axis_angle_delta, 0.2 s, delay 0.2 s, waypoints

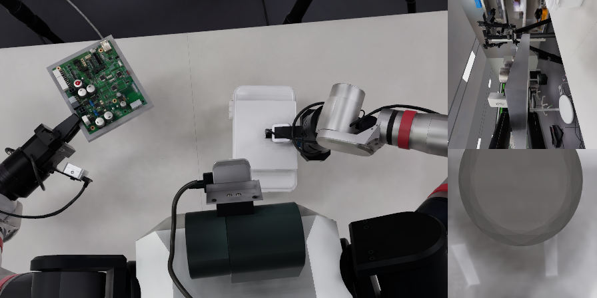R 260 -213 78, 1 7 -100, 99 -10 0, 48. L 329 311 211, 64 -77 -1, 0 1 -100, 16. Camera 85 14 1212, 15 -1 -99, -10 -100 0

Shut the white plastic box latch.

right position: 0.0 0.2 -0.3; rotation: 1.00 -0.06 0.03 3.7; gripper: 3.8
left position: 0.0 0.0 0.1; rotation: -0.45 0.37 -0.81 0.8; gripper: 0.0
